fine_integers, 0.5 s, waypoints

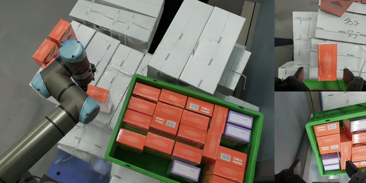R 373 -375 430, 47 -1 -88, 2 100 1, 88. L 489 336 287, 0 1 -100, 99 17 0, 81. Camera 244 -30 1271, 31 17 -93, 47 -88 0
37304,-37527,43013,345,26496,-6,8751,48933,33588,28658,-20188,-23957,-140,8067

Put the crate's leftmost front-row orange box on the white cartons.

done
